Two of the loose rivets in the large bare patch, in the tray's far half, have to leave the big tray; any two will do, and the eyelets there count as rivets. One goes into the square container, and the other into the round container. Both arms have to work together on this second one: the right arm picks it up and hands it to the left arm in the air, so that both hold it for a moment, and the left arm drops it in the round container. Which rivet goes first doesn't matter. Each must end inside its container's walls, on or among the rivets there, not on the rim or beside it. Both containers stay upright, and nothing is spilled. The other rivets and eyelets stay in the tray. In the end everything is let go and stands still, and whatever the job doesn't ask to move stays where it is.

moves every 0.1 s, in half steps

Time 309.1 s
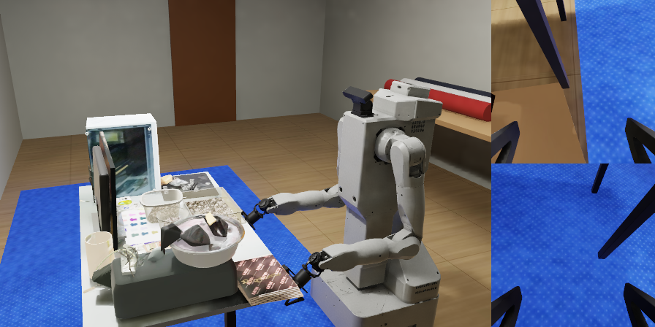C521 R482790766423561482464483592089e627760811 L536795634429564469469512594089e675761693 E500533

R530466488500496496460 L514472514509490493460 B500500501
R566432467497492492460 L527444530518480486460
R572400453492490493460 L525408546525478486460
R570408446494490489460 L529406554525478486466
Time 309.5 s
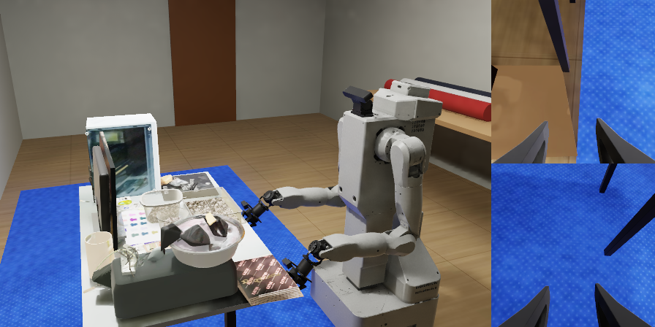C521 R491778762428565478460486591032e630760813 L541786639439572468457503590034e673760697 E500533

R541440465497494492476 L514434535515490489482e554452287
R531434458496494494492 L528416517508490484494e546438280
R535418447495492490500 L537384521510488480500e529434286
R527434457497492490500e362420698 L532396529508492484500e519442323
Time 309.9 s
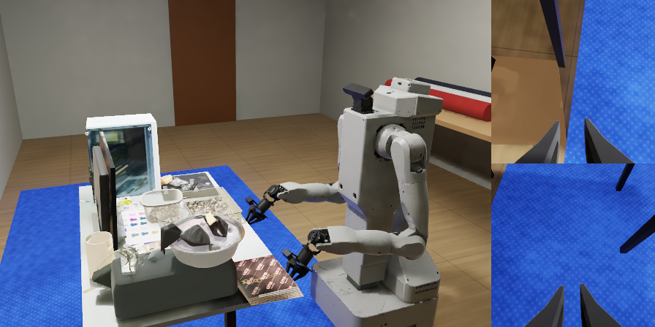C521 R498770751432567471456493589014e628755817 L542776641442575468451500587021e678754680 E500533

R524416464503492486500e333396699 L528380545508496486500e507436355
R527388452504490484500e316372678 L530368550506502490500e509430403
R532406455502490484500e339358657 L522392536502502490500e506426446
R543398437502486479500e357366610 L510388530497504501500
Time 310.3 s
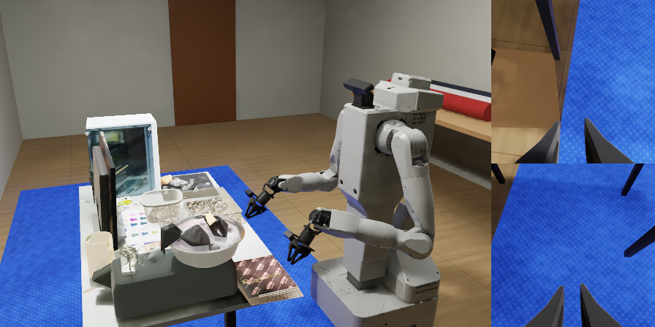C521 R499757747434569469453496588014e614743833 L545758648446579471451499587021e679745667 E500533

R537432461505490482500e384372595 L505430515498500495500
R535420453505490482500e403388553 L506420528500504504500
R520438469504494489500e432398538 L507446522503502499500
R503452482 L505466515501500492500
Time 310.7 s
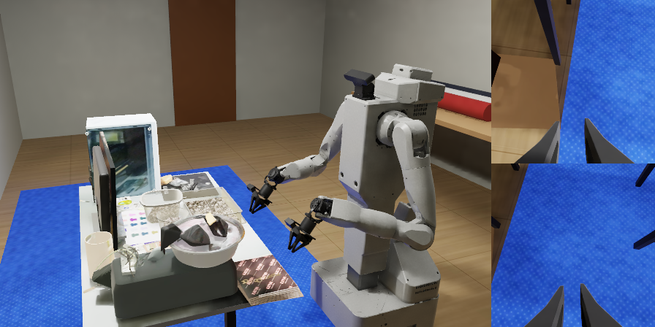C521 R503746740442574467449498586014e599726843 L545747651445578470451498587021e679736668 E500533

R508436469497496497500 L505444521500502500500
R516456474498496495500e477422508 L505448519501502498500
R516468476494496498500e472414522 L503460514502500494500
R513438466495494496500 L503442520500500500500
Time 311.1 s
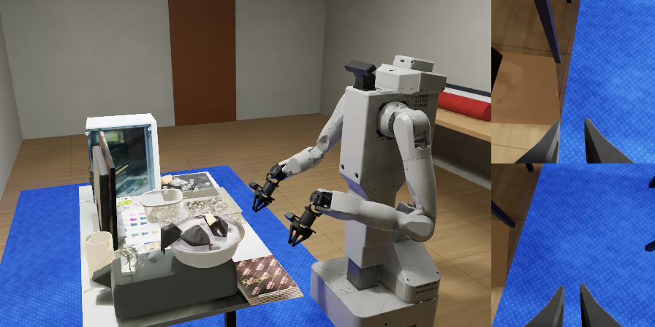C521 R507741734446576464446502584014e594714844 L546740652447579470450499587021e679726671 E500533

R497438486 L505446519500500496500
R515420454496494494500e467428485 L507420531500504504500
R520442460496494494500e466420500 L505442521503502499500
R510460474496494499500 L505466515503500493500
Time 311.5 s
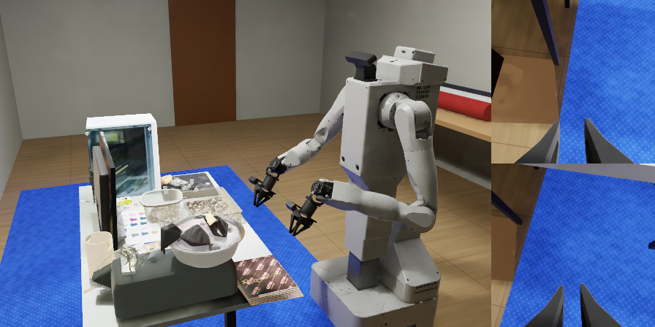C521 R509732729450577461444505583014e590702843 L546730656446579471450498587021e680717674 E500533

R504436472497496497500 L505442521500502500500
R509450482 L505446519500500494500
R524428454497494492500e468426488 L509418527500502504500
R518440458495494496500e465418497 L505444519500502500500
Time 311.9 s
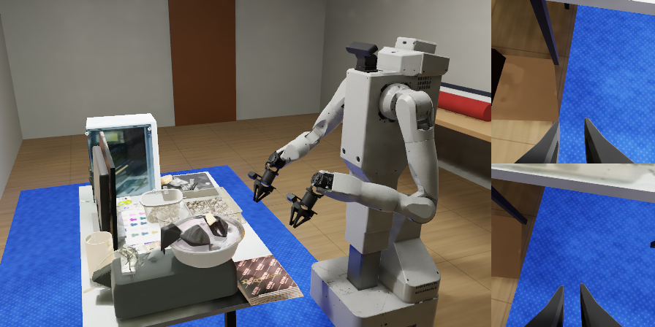C521 R510725725454580461443507582014e587691842 L547721659446579471451498587021e680708677 E500533

R505456476 L507466516501500492500
R502434473497496497500 L508444518501500498500
R510452480500498494500 L505446519502500494500
R524430454495494492500e470426482 L508418529500504504500
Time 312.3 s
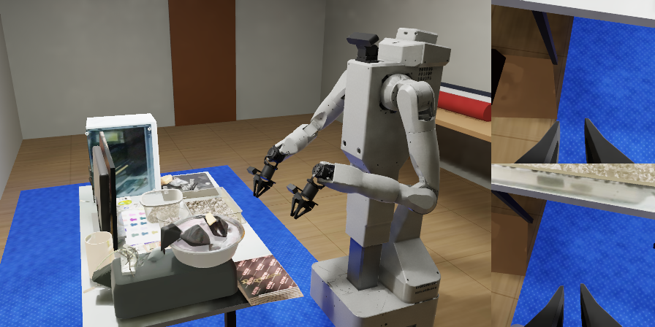C521 R510718722456581460442509581014e583680840 L548713661447579471450498587021e681698680 E500533

R521440457493494495500e469420492 L508442518500502500500
R507456475 L506462511500500494500
R503434471497498497500 L508444518501500498500
R511454478500498494500 L508448518500500494500
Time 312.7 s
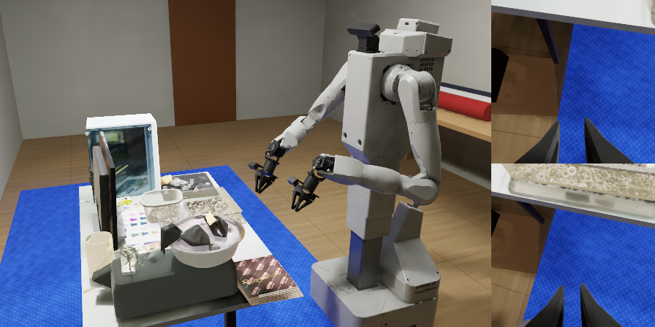C521 R511710717460581458440512579014e579668838 L549704663447580471450499587021e682688682 E500533

R525428452497492492500e473428477 L511418528500502504500
R521440457495494496500e471422487 L510440519500500494500
R516416446494492493500 L513422527501502503500
R507434466495496496500 L509444521501502498500
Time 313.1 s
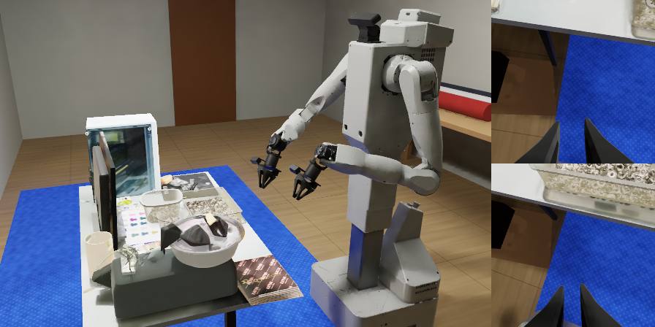C521 R516701710466582454437516576014e575658835 L550695666447579471450498587021e683680685 E500533

R508464479 L508464514501500492500
R508484490e492450499 L503486508501500492500
R516494493e490468503 L502490505
R511492494 L502494505
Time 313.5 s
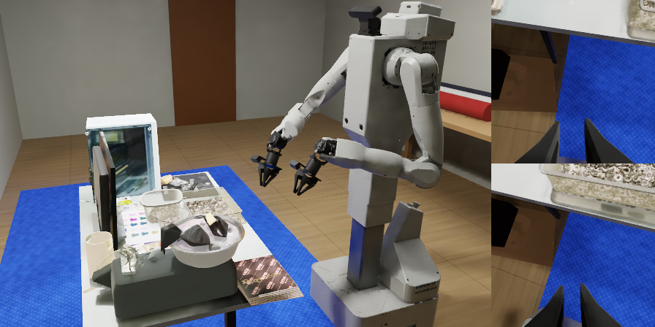C521 R517698708467582454437518576014e574650834 L550690667448581471450499587021e684673686 E500533

R505492493 L501496503
R504496495
R508502497
R505500498
